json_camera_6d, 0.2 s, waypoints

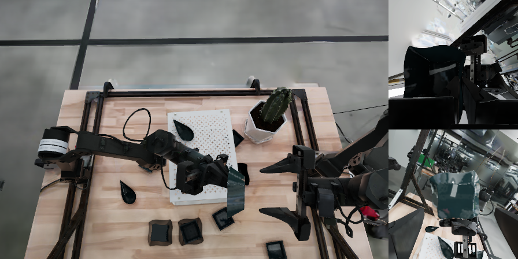R 148 129 482, -100 0 4, 0 -100 -10, 79. L 86 126 528, 76 37 -54, 60 -8 80, 1. Camera 914, 0 -39 -92
{"right": {"position": [0.148, 0.129, 0.482], "rotation": [-0.043, 0.098, -0.994, -0.003, -0.995, -0.098], "gripper": 0.079}, "left": {"position": [0.086, 0.126, 0.528], "rotation": [-0.257, 0.924, 0.282, 0.601, -0.076, 0.796], "gripper": 0.001}}

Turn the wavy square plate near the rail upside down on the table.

{"right": {"position": [0.148, 0.129, 0.482], "rotation": [-0.042, 0.098, -0.994, -0.007, -0.995, -0.098], "gripper": 0.080}, "left": {"position": [0.086, 0.126, 0.528], "rotation": [-0.258, 0.924, 0.282, 0.600, -0.075, 0.796], "gripper": 0.000}}
